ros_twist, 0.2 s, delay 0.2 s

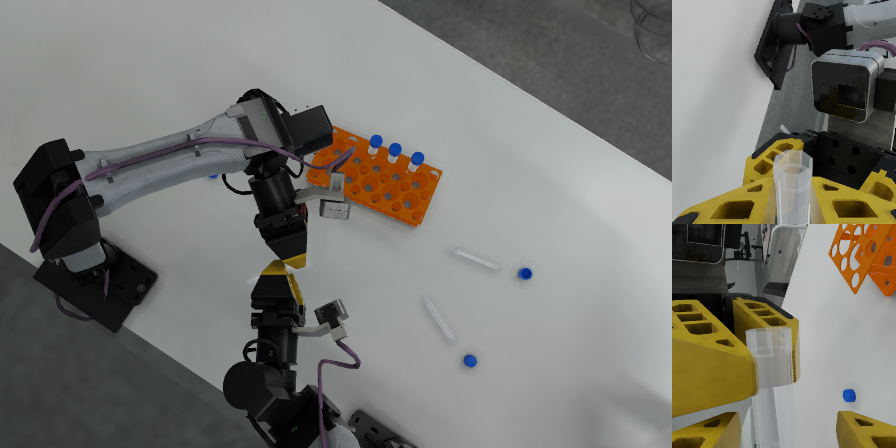R 169 17 178, 83 51 -25, -13 -25 -96, 43. L 199 7 189, -56 -73 -39, -30 -25 92, 14. Camera 211 -50 971, 8 5 -100, 55 -84 0

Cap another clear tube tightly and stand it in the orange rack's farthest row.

right_twist: {linear: {x: 0.001, y: -0.002, z: -0.003}, angular: {x: 0.00, y: 0.00, z: -0.02}}
right_gripper: {position: 0.044}
left_twist: {linear: {x: 0.000, y: 0.000, z: 0.000}, angular: {x: 0.00, y: 0.00, z: 0.00}}
left_gripper: {position: 0.000}
